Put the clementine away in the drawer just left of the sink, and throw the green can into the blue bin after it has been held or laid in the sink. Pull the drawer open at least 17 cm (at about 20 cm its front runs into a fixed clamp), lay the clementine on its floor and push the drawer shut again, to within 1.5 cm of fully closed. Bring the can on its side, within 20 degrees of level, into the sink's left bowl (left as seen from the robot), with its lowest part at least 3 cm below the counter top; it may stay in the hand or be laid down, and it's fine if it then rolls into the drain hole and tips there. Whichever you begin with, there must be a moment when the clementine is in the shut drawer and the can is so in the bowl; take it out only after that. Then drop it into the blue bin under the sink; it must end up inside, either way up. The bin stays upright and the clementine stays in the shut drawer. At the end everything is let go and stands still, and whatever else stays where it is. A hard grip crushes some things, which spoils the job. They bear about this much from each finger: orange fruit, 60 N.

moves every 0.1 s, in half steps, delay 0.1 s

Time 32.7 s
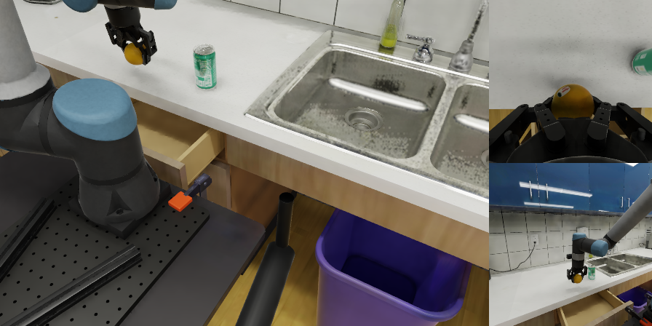C543 R426635486507599512586501449048

R407536353
R438526395
R463516436
R482508467
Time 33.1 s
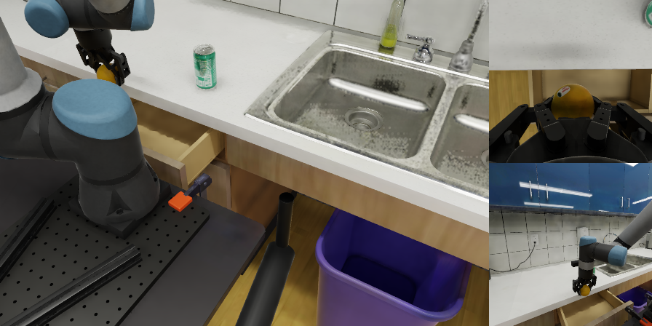C543 R415639470506599512586501449048

R492504484
R496502492
hold
hold
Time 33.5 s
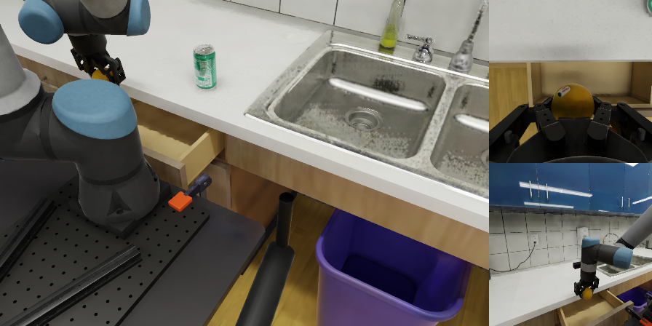C543 R414639468506599512586501449048

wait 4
R501506506
R502522511
R503546522
R506574532
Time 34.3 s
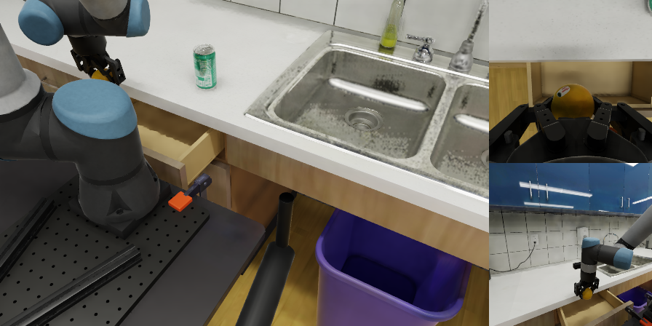C543 R414641468506599512586501449048

R507604538
R508630536
R510650530
R510660517
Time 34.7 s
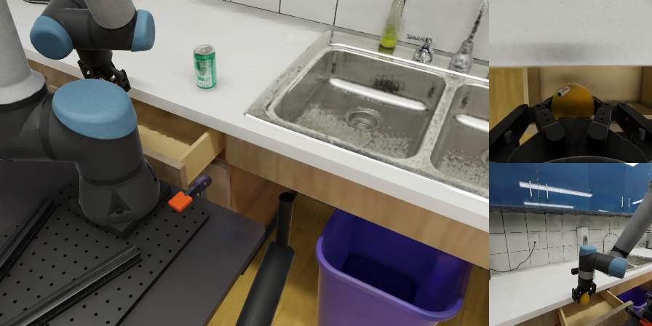C543 R415653473506599513586501449048

R509662504
R509656492
R507642483
R507620478
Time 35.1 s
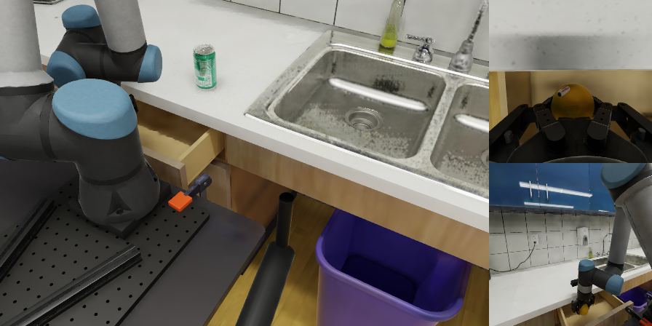C543 R416672474507599513586501449048

R504590478
R502558484
R501534488
R502518494
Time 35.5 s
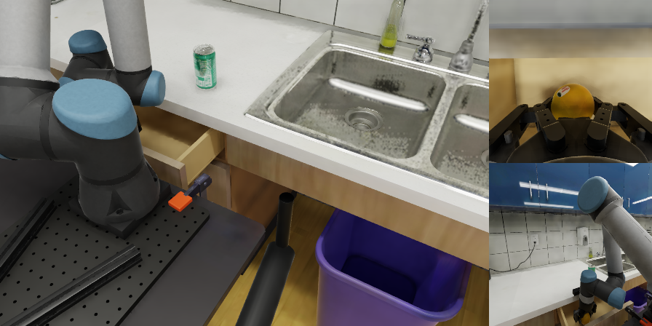C543 R416682472507599513586501449048

R501510496
R502506497
R501504498
hold
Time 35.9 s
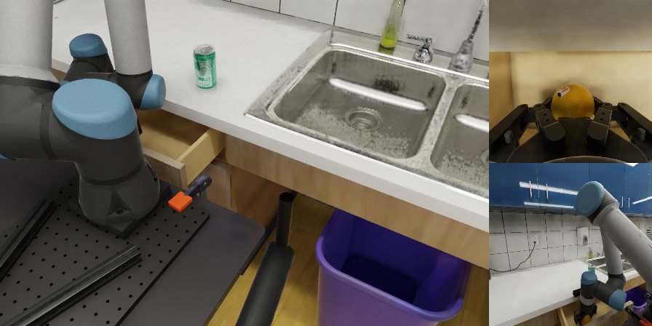C543 R416683471507599512586501449048

hold
hold
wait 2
R500500500498500499537
R500500500498500499537
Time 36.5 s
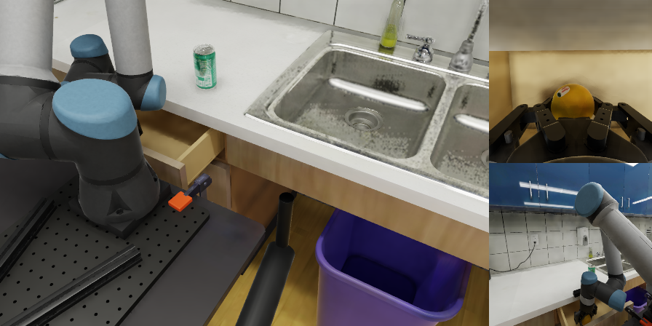C543 R416683471506599512586501449048

R500500500501500498537
R499498502501500498537
R499498502501500498532
R499498502500500500518
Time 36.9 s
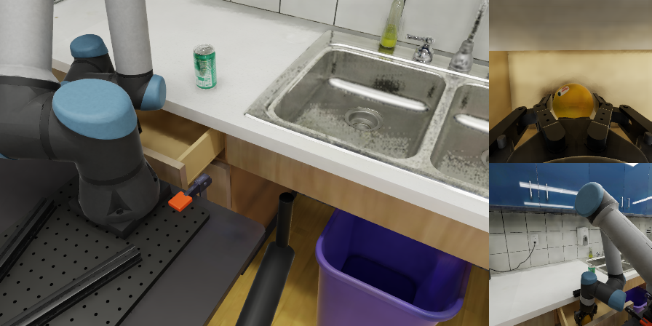C543 R416683471507599512586500449080

hold
hold
hold
hold
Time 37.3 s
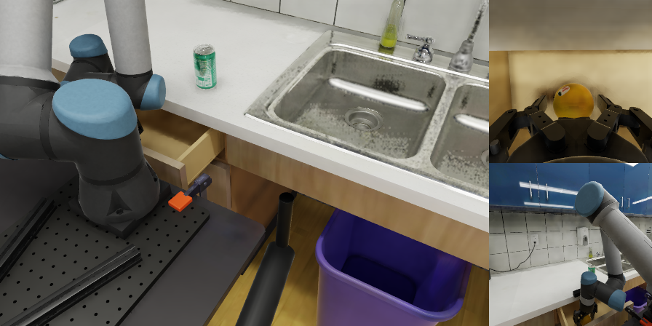C543 R416683471507599512586500449085

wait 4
R495456496502500497500
R488410493502500494500
R471372486504500488500
R455346480506500482500
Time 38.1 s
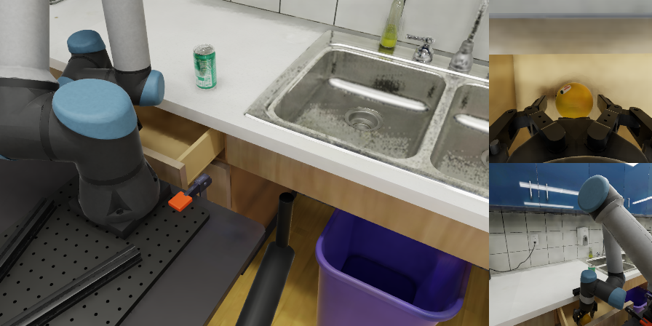C543 R415677471508599512586499449085

R423350473508500469500
R396360469511502458500
R373372467514502451500
R396406473512500459500
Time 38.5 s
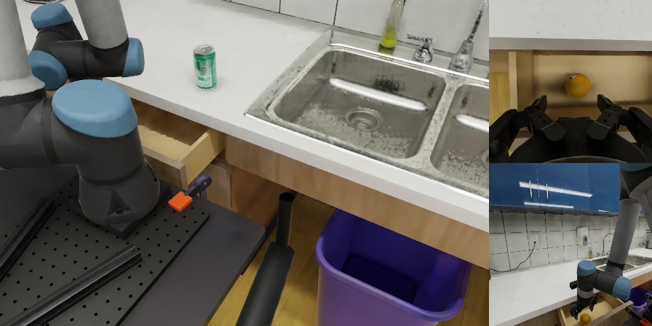C543 R406660468521597515585489449085

R389410473515500456500
R381410472517500453500
R365404471516500447500
R354398470518500441500
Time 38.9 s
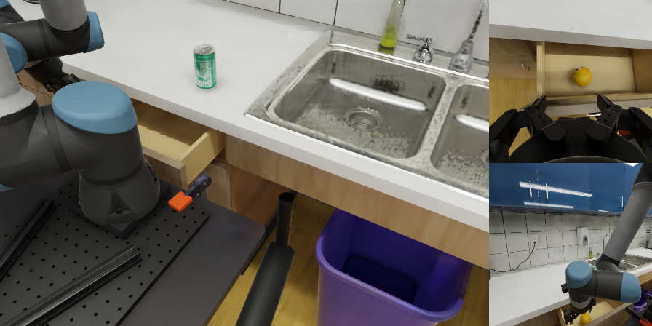C543 R393649465539590520582476447085

R385418475516500455500
R380416474514498453500
R411438479512498467500
R432454485509498474500
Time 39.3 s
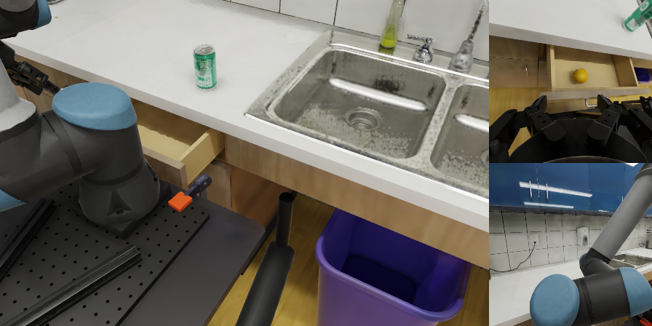C543 R378638462556579525575463445085

R457472488506498482500
R475486494504500491500
R488494496502500494500
R494498498
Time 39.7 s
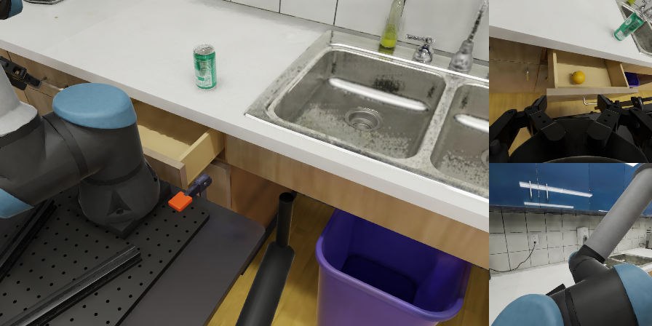C543 R373635461561575527573460445085

R497500498
hold
hold
hold
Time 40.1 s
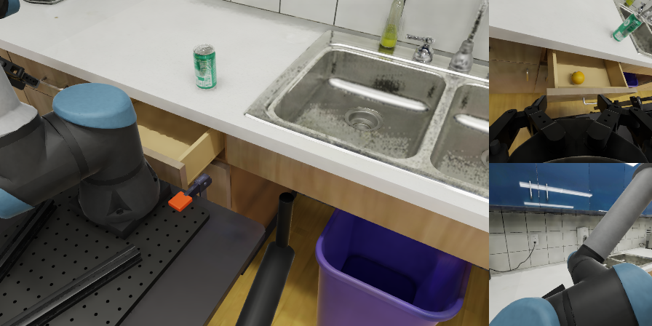C543 R372634461562574527573459445085

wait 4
R496510505498498499500
R491536513496494492500
R479576525492486484500
R469622532489480475500
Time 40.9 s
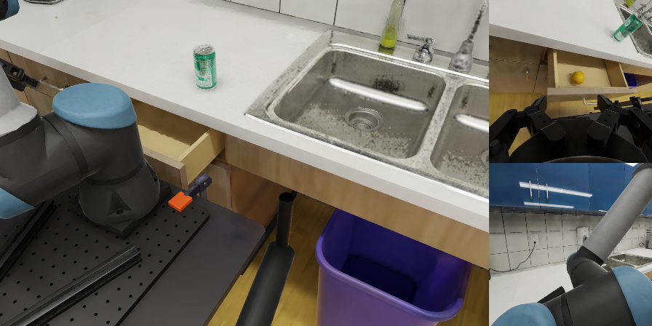C543 R372637462563573527573457446085

R464668536486472465500
R466706532484468458500
R473728523480466456500
R486730512480466456500
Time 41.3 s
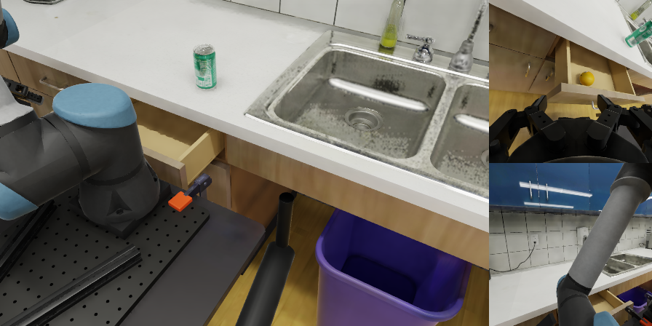C543 R367657466570565530571444457085

R496710502483470463500
R502664497487476471500
R504610495491484481500
R502566497494490488500
